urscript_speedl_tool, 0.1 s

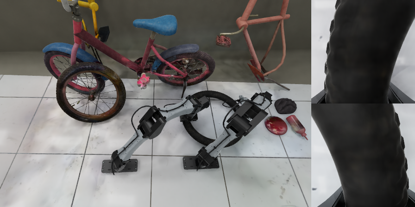R 537 925 485, -4 98 20, 100 3 6, 48. L 191 926 466, -2 98 20, 100 1 5, 50. Camera 980, 0 85 53, 100 0 0

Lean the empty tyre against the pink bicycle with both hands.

speedl(in_tool([0.007, -0.004, -0.015, 0.04, 0.07, 0.01]), a=5) # right
rq_move(240) # right
speedl(in_tool([0.011, -0.005, -0.012, 0.02, 0.08, 0.00]), a=5) # left
rq_move(229) # left
